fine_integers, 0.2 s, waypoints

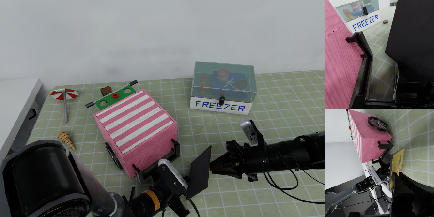R 251 -99 110, 11 84 -53, -17 -51 -84, 10. L 257 -28 11, 56 -65 -52, -81 -57 -15, 0. Camera 17 9 606, 66 3 -75, 0 -100 -5
25090,-9922,10953,-21184,2538,-165,1031,25688,-2807,1055,21544,-12302,13170,0

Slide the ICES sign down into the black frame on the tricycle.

24413,-9541,11212,-20983,2428,91,3600,25812,-2351,767,21829,-12148,13116,0
